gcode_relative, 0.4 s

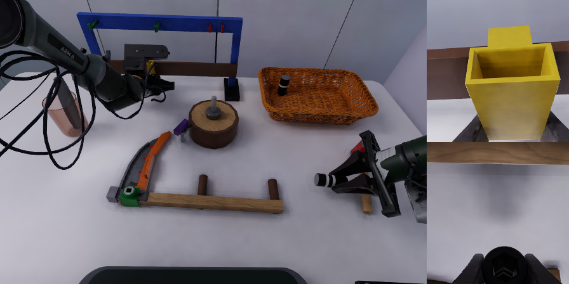R 223 -282 48, 15 56 -82, -99 15 -7, 26. L 547 153 43, 87 0 -49, 0 -100 0, 36. Camera -19 -18 439, 65 -3 -76, 0 -100 3

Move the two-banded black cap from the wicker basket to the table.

T1 G91 G1 X-3.0 Y-0.2 Z-13.0 A1.1 B1.7 C-1.9 S0.0
T2 G91 G1 X0.0 Y0.0 Z0.0 A0.0 B0.0 C0.0 S0.0
